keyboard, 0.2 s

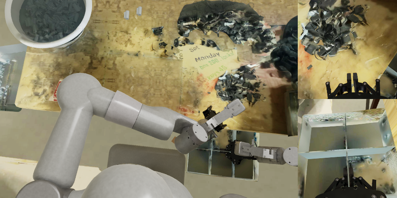R 290 1016 12, -71 69 8, 11 0 99, 3. L 257 943 140, 54 75 39, 59 0 -81, 4. Camera 958, 0 98 21, 100 0 0

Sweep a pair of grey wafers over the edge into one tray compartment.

R> x3 L> f2 s1 x1
